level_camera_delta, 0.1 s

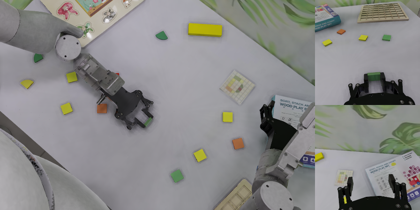R 273 811 160, 38 57 72, 87 3 -49, 71. L -34 985 188, 72 36 -59, -64 1 -77, 24. Camera 1004, 0 98 22, 100 0 0

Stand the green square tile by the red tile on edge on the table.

L500500500500500500516
